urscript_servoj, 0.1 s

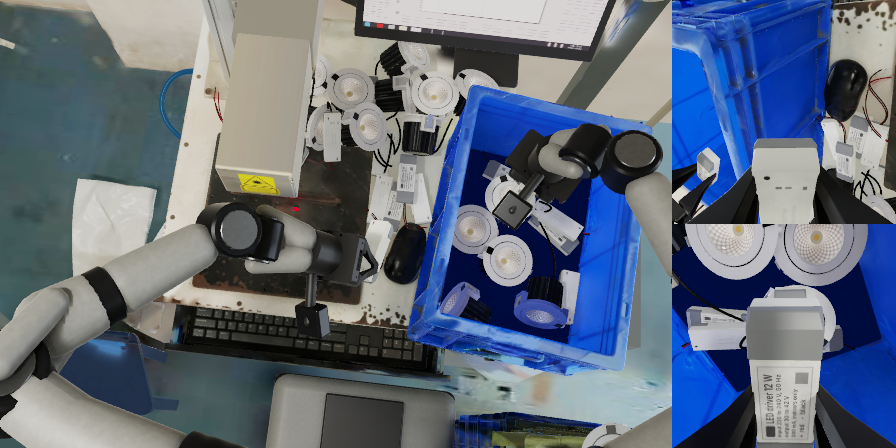R joints -65 49 -61 -86 -20 -31 -77, 477 -196 202, -1 0 -100, 54 84 0, 28. L joints -74 70 -80 -124 -46 -39 -19, 308 50 256, 7 -60 -80, 15 80 -59, 28. Camera 94 64 1247, 26 3 -96, 11 -99 0
servoj([-1.1262, 0.8531, -1.0608, -1.4938, -0.3469, -0.5457, -1.3360]) # right
rq_move(176) # right
servoj([-1.2924, 1.2172, -1.4043, -2.1688, -0.7976, -0.6798, -0.3242]) # left
rq_move(176) # left

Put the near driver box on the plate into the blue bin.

servoj([-1.0166, 0.7292, -0.9966, -1.3032, -0.5024, -0.6539, -1.2694]) # right
rq_move(255) # right
servoj([-1.2753, 1.0957, -1.3355, -2.2244, -0.7469, -0.5924, -0.4071]) # left
rq_move(255) # left
